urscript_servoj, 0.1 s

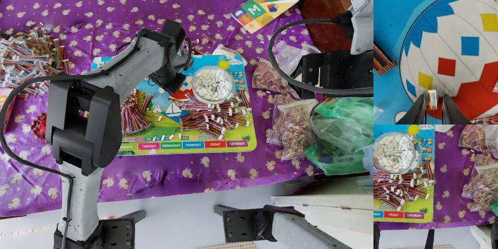R joints -13 78 99 -84 -7 -12, 278 -274 301, 46 2 -89, 1 -100 -1, 98. L joints -26 135 110 -56 2 14, 441 8 14, 13 -11 -99, -65 -76 0, 17. Camera 91 -6 612, 33 -5 -94, -6 -100 3
servoj([-0.2295, 1.3606, 1.7292, -1.4702, -0.1222, -0.2107]) # right
rq_move(0) # right
servoj([-0.4529, 2.3483, 1.9190, -0.9740, 0.0406, 0.2477]) # left
rq_move(211) # left

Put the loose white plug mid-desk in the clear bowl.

servoj([-0.4509, 2.3642, 1.8946, -0.9554, 0.0384, 0.2499]) # left
rq_move(227) # left
